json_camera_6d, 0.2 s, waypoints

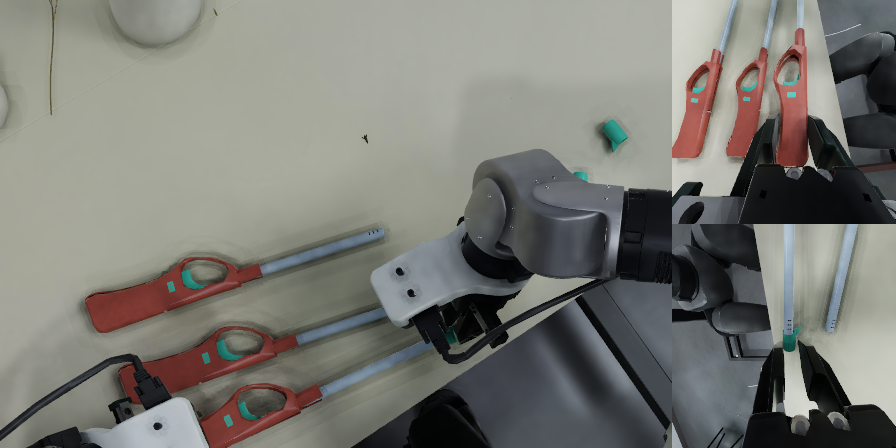R 103 87 797, -16 61 78, -39 -77 52, 13. L -109 173 773, 57 -9 81, 42 89 -20, 29. Camera 827, 0 -22 -97
{"right": {"position": [0.103, 0.087, 0.797], "rotation": [-0.909, 0.219, -0.354, -0.385, -0.765, 0.516], "gripper": 0.013}, "left": {"position": [-0.109, 0.173, 0.773], "rotation": [0.704, -0.455, -0.545, 0.420, 0.886, -0.198], "gripper": 0.029}}

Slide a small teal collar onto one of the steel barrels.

{"right": {"position": [0.102, 0.083, 0.795], "rotation": [-0.875, 0.169, -0.454, -0.406, -0.766, 0.499], "gripper": 0.000}, "left": {"position": [-0.110, 0.173, 0.773], "rotation": [0.700, -0.459, -0.547, 0.423, 0.884, -0.200], "gripper": 0.018}}
